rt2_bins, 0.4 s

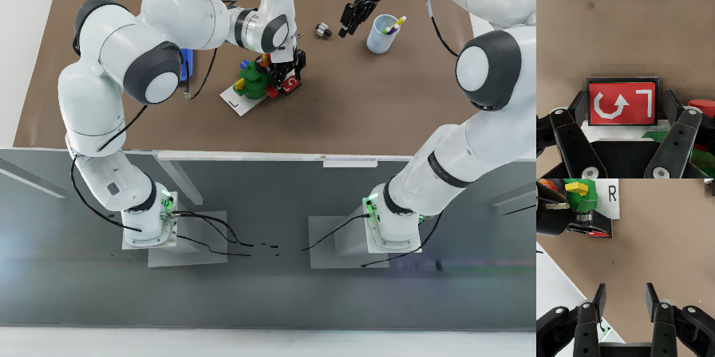R 451 -226 193, -29 31 -91, 60 -68 -42, 47. L 381 -66 19, -20 -17 -97, -67 74 0, 77. Camera -281 14 1001, 31 -1 -95, 1 -100 1

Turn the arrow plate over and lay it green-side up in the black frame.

0 128 128 128 128 128 128 118 128 128 128 128 128 128 36
